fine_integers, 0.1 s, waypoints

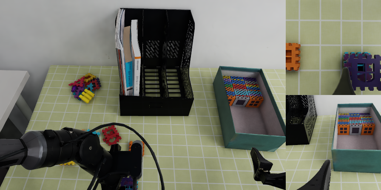R 169 -293 151, 93 3 -36, 1 -100 -5, 100. L 124 72 62, -3 -37 -93, -100 2 2, 46. Camera -55 34 629, 65 -1 -76, 1 -100 1
16923,-29314,15070,-25566,317,-17481,9980,12372,7191,6233,19939,-20171,3557,4649

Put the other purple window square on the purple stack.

16930,-29330,15097,-25570,306,-17499,9980,12385,7223,6219,19962,-20042,3600,3478
